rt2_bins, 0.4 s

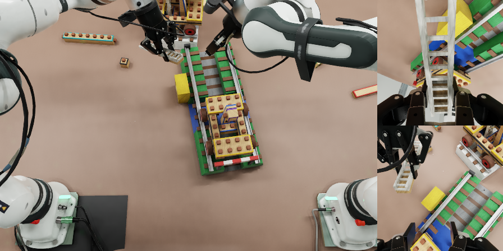R 436 -53 318, 10 39 -91, 78 -60 -17, 56. L 448 91 258, -45 -38 -81, 74 -67 -9, 32. Camera -93 19 1035, 35 1 -94, 0 -100 -1

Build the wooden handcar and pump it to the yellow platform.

0 128 128 128 128 128 128 94 130 96 137 127 134 134 255
